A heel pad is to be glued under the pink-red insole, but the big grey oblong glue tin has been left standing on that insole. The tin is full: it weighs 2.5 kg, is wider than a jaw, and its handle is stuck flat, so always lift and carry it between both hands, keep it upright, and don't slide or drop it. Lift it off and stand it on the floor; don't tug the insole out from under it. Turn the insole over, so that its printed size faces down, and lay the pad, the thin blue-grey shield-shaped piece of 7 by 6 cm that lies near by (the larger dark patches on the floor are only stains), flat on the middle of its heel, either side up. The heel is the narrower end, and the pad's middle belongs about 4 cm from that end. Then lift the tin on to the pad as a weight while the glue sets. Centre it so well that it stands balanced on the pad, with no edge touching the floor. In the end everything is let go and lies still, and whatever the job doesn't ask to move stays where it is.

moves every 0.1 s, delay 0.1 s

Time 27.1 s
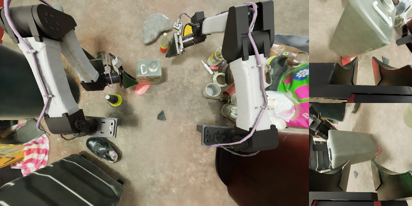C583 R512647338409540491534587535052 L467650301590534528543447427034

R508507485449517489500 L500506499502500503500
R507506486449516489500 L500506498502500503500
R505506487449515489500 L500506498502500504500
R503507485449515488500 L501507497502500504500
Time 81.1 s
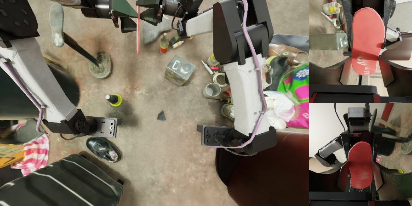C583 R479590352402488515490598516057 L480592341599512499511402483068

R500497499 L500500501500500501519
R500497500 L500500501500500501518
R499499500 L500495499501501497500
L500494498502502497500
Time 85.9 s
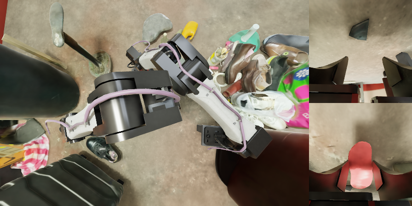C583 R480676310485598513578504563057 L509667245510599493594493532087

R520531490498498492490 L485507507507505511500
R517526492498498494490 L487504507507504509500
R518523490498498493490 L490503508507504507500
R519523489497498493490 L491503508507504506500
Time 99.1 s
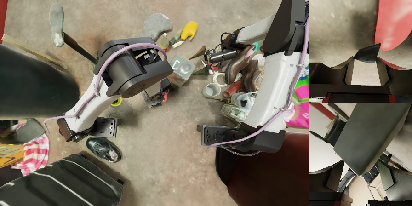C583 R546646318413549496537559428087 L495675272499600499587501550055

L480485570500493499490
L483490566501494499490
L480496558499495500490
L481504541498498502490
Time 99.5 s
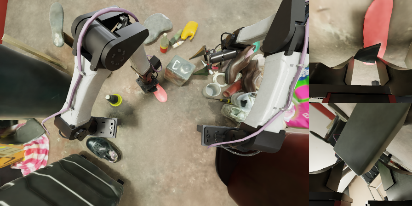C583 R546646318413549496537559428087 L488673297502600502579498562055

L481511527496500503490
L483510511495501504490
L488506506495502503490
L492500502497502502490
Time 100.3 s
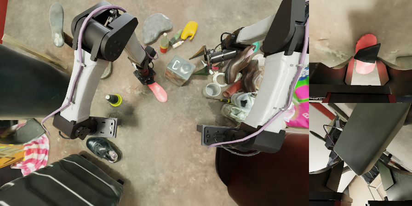C583 R546646318413549496537559428087 L484678308501600501577499564055

L495496498
L496496499
L498496499
L500496500
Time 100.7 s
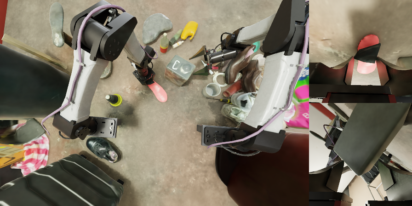C583 R546646318413549496537559428087 L482678308499600499577501564055

L501496502
L502496502
L502497503
L502497503
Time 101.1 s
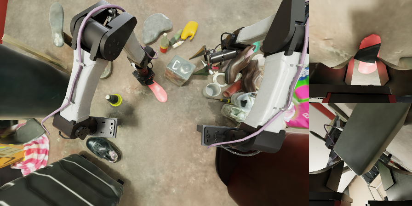C583 R546646319413549496537559428087 L482678307499600498577502563055

L502497503
L502497503
L502497503
L502497503
L502497503
L502497503
L502497502
L501498502
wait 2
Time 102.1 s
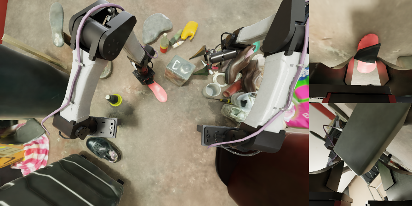C583 R546646319413549496537559428087 L483677308500600499577501563055

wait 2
L500502499
L500504499
L500507499
L500510499
L500510499
L501513499
L501516499
L501518499
L501520499
L499522496
L499521495
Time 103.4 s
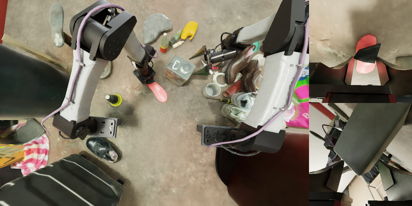C583 R546646319413549496537559428087 L483678309500600499577500563055

L499520496
L500517497
L500516498
L500516497
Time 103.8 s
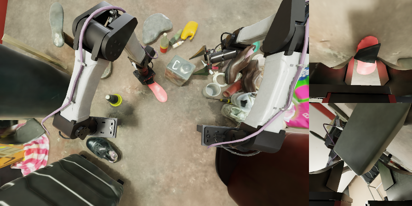C583 R546646319413549496537559428087 L483679309500600499577501563055

L500516497
L499513497
L500508497
L502503500
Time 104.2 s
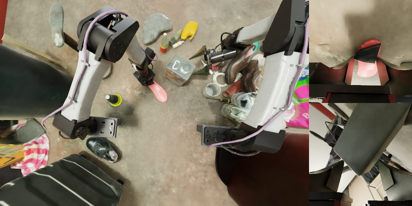C583 R546646319413549496537559428087 L482682307499600498577502563055

L503500502
hold
hold
L499501498
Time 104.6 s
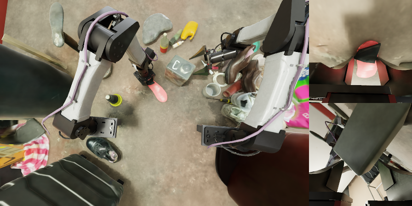C583 R546646319413549496537559428087 L483683308500600499577500563055

L499501498
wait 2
L499500499499500501532
L499500499499500501532
L499500499499500501528
L498500498
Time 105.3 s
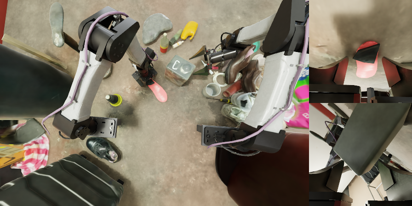C583 R546646319413549496537559428087 L483683309500600499577500563086

L498500498
L498500498
L498500497
L498499497
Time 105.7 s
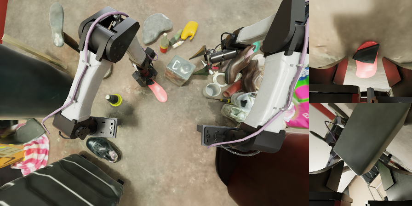C583 R546646319413549496537559428087 L483683309500600499577501563086

L498500498
hold
hold
hold
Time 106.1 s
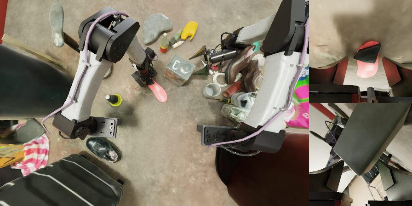C583 R546646319413549496537559428087 L483683308499600498577502563086

hold
L500496500
L500492500
L501486501501503495500
L503479501501505491500
L509473504504512483500
L517467514509518476500
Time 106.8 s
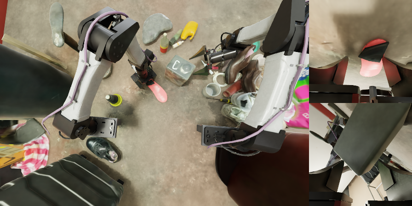C583 R546646319413549496537559428087 L481682303501600493579503561086

L526463521516525471500
L532462524521529469500
L537461522524533469500
L539461522527535469500
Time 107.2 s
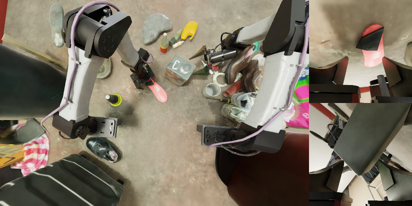C583 R546646319413549496537559428087 L483676302520598497588484545086

L540460523529535469500
L540459522531535470500
L540459524533534469500
L539458524534534468500
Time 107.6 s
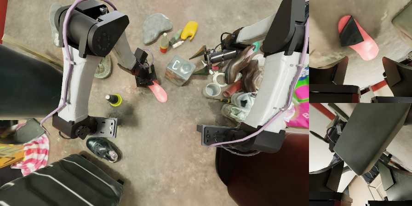C583 R546646319413549496537559428087 L490670301544590504589456510086

L537457526535533467500
L535456527536532466500
L530456529537530465500
L524458528537528465500
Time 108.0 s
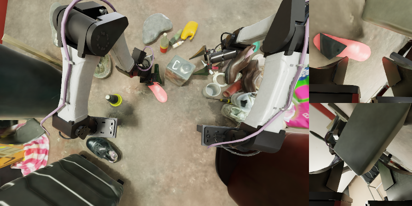C583 R546646319413549496537559428087 L498663304568573508572436474086

R499501500 L519462524538527466500
R499502500 L516468518538527468500
R498506499 L518472515540526470500
R497509499 L522471518543525471500
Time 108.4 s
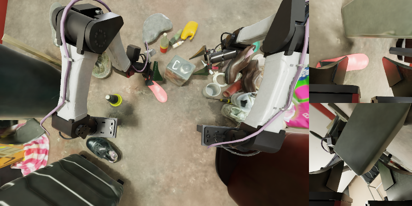C583 R546646319413549496537559428087 L501659308586551508546431444086

R495514499501500501500 L532470523544522474500
R494517500 L538469524543519477500
R494517502 L540472520536514482500
R494515503503500502500 L539475514530511486500
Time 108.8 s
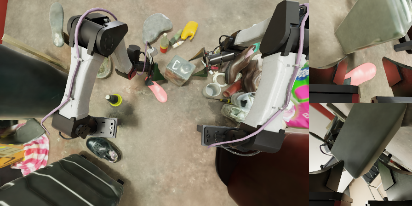C583 R546650317413549495537558427087 L509656314594532506524445420086

R495511505503500502500 L529480509522508490500
R494508505503500502500 L519483509516505492500
R494504504503500502500 L510485509513503494500
R494501503503500502500 L506486509512502494500
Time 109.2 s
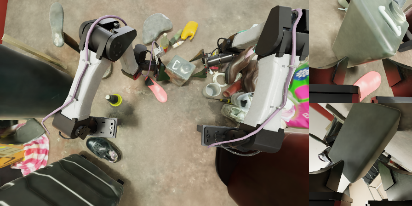C583 R546653317413549495537558427087 L515654314596528503517452414086

R494501504503500502500 L505487508511502494500
R494501503503500502500 L505487508511502494500
R494501503503500502500 L505486508511502495500
R494500503 L505487507510502495500
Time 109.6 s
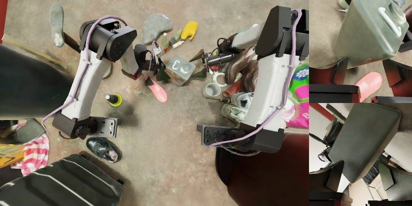C583 R546653318413549496536560428087 L516654314596527504516454413086

R495500501 L504488506508502496500
R497500500 L503490505506501496500
L502493503504501498500
L501495502
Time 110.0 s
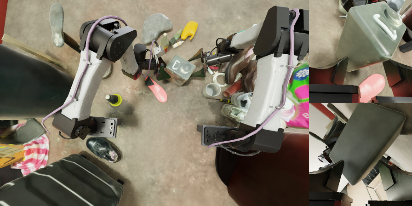C583 R545653319412548497536562430087 L516652315597524504514459410086

L501498501
L501498501
R501501498 L500498501
R501501498 L500498501
L501498501
L500498501
L500498501
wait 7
R497500499 L503498502500499500500
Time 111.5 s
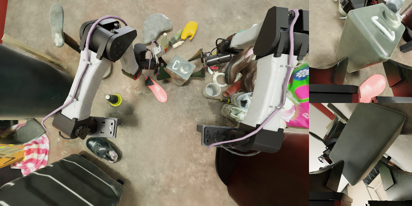C583 R545654319412547497536561430087 L517651316597523504513460409086

R494499498500500501500 L505497503501498500500
R494499499 L505498503
R491499501503500502500 L507497505501497500500
R489498504505499502500 L509496506502496500500
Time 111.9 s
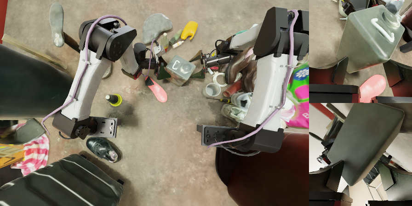C583 R544654317412547496535560428087 L517651316597523504513460409086

R490497504504499502500 L508497506502496500500
R491497504503498501500 L506497507502497500500
R492496503503498501500 L504497507502497500500
R493496502503498501500 L504497507502497500500
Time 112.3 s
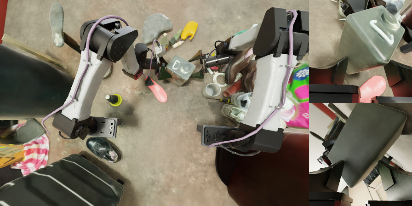C583 R543654317411546498534561429087 L518651316597523504513461409086

R493497502502498501500 L504497507501497500500
R493496502502498501500 L503498507501497500500
R494497502 L503498506501497500500
R495497501 L503498504
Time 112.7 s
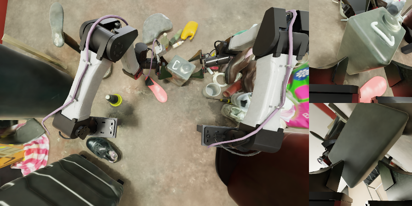C583 R543654318411545498533562429087 L518651317597523506515462409086

R495497501 L503498503
R496497501 L502498502
R496497501 L501498502
R496497501 L501497502
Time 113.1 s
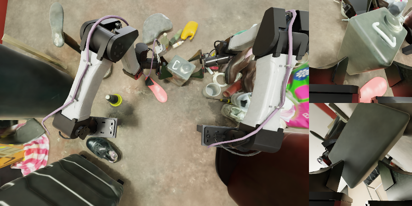C583 R543654318411545498533563430087 L519651317597524507516462409086

R496497500 L501497502
R496497500 L501498502
R497498500 L501498502
R497497500 L501497502
R496497500 L501498502
R492497497 L504496502500500498500
R488497493500497500500 L507494502499499497500
R481493490499496502500 L513484510504498494500
R475489486498495503500 L518475518510497492500
R470482484497494506500 L523463523513497489500
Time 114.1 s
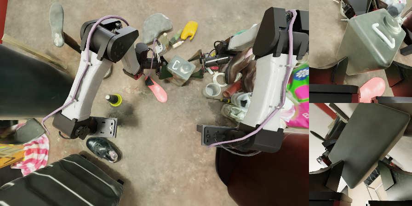C583 R543654318411545499533563429087 L519650316597524507516459410087

R464476483496494509500 L529451527516497486500
R460469482494494512500 L533442529518497484500
R456463481493494516500 L537432532520497482500
R453459480492494519500 L542421533522498480500
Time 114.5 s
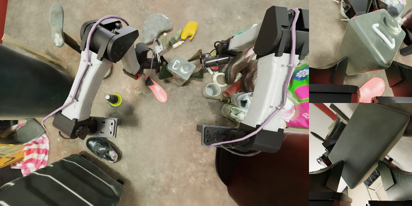C583 R543654318411546500533563429087 L519650316597524507516459410087

R451454479491495523500 L547410535523499478500
R449450479490496526500 L551401535524500477500
R447446480489496529500 L555391535525501475500
R448446480489496529500 L555391535525501475500
R448446480489496529500 L554391535525500475500
R448446478489496529500 L554392535525501475500
R448446478489496529500 L554392535525501475500
R447447478489496529500 L554391535525501475500
R448447478489496529500 L554391535525501475500
R448447478489496529500 L554392535525501475500
R448447478489496529500 L554391535525501475500
R447443481489497531500 L556383535528503474500
R447439484489498533500 L558374536532505473500
R448435487489498534500 L559368536534506473500
R449431490490499535500 L560361536536508472500
R450429491491499535500 L559361536536509473500
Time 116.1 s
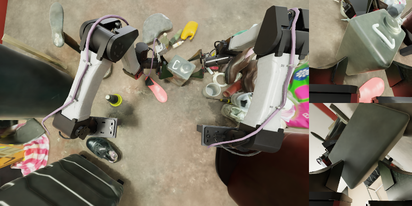C583 R543654318411546500533562429087 L519650317597524507517458411087

R450429491492499534500 L557362535537509473500
R449427490492498534500 L556361534537510472500
R449425489492498534500 L555360533537511472500
R448422488493498534500 L554358533536510471500
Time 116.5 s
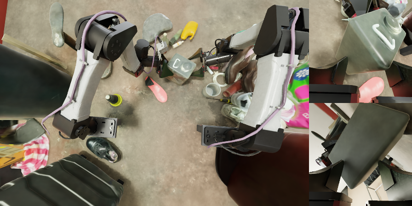C583 R543652320411546499533563430087 L519648318596527506517459410087

R448420487493498533500 L552357532536510471500
R447417486494497533500 L551355532536509470500
R447414487495497532500 L550354532536509470500
R447412487496497532500 L549353533536508469500
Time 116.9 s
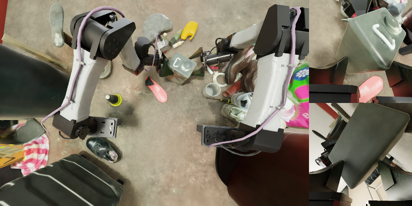C583 R543651320411545499532563429087 L519646318596528505517458411087

R446412487497496531500 L548355534536508469500
R446418486497497532500 L548360534536508470500
R446424483497497532500 L547366534536509471500
R446427483497497532500 L547369533535509472500
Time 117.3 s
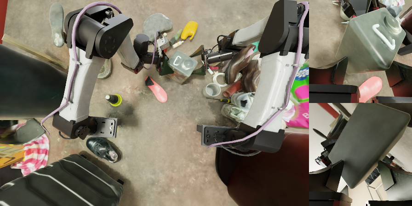C583 R543647320410544499532563429087 L519643319596527504515459410087

R446429484497497532500 L548370533535507472500
R447430488498497531500 L549370536535506472500
R448430490499497531500 L549370537535505472500
R448430490499497531500 L549370537535505472500
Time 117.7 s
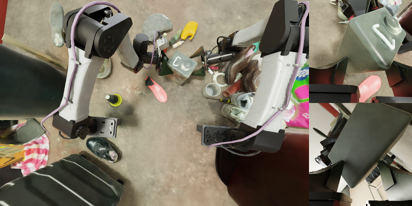C583 R542647318410543499531563428087 L519643318596526501512458410087

R448430490499497531500 L549370537535505472500
R448430489499497531500 L549370537535505472500
R448430490499497531500 L549370537535505472500
R446432487500497531500 L545374537535505472500
R445433483501498532500 L542377538536505473500
R442435480502498532500 L536381538535505474500
R440436478502497532500 L532385538535504474500
R438437478503495532500 L527389539534503475500
R436437478505493532500 L522394542534502476500
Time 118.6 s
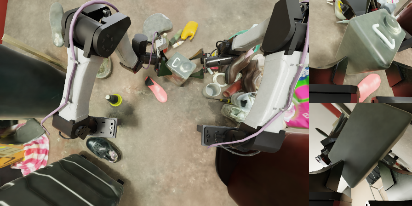C583 R541647316409542502527563427087 L517643316597525498509458410087

R435436480506491532500 L520395543535501477500
R436434482507489533500 L520396543535500477500
R436433484507487533500 L520397543534500478500
R436432484506486533500 L519397543534500479500
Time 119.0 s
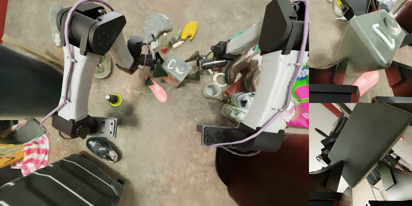C583 R534648314409541502527562426087 L511643314597524498509458410087

R436432483505486534500 L518399542533501480500
R435432482505485534500 L517402541532501481500
R435433481505485533500 L516405541532502481500
R435435481504484533500 L516409539531502482500
